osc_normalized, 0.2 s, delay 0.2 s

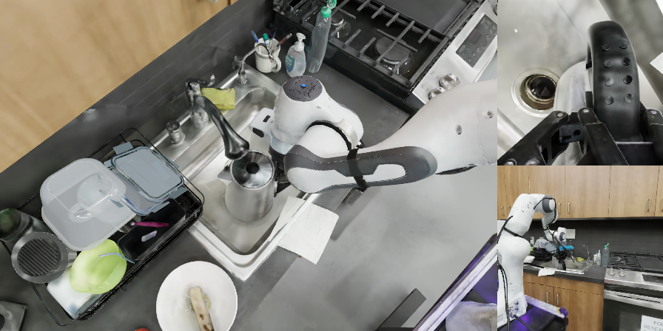R 610 123 182, 2 4 -100, -89 46 0, 37. Camera 371 430 977, 34 -29 -89, -64 -77 1

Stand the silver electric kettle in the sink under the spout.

[0.001, -0.004, 0.000, 0.000, 0.000, 0.000, 1.00]
